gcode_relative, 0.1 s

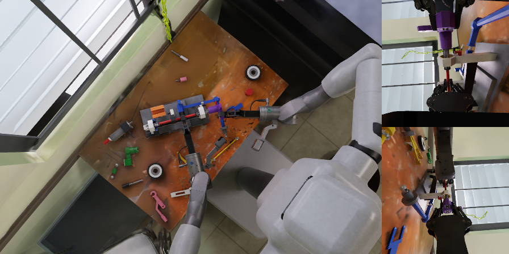R 346 -99 123, 78 62 0, 0 -1 100, 25. L 452 0 123, 80 -60 0, -1 0 -100, 9. Camera 368 78 1330, 3 -6 -100, -78 -62 1

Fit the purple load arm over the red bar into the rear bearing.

T1 G91 G1 X-0.1 Y0.3 Z0.6 A0.0 B0.0 C0.0 S0.0
T2 G91 G1 X1.4 Y1.7 Z0.3 A0.1 B-0.1 C0.3 S0.0
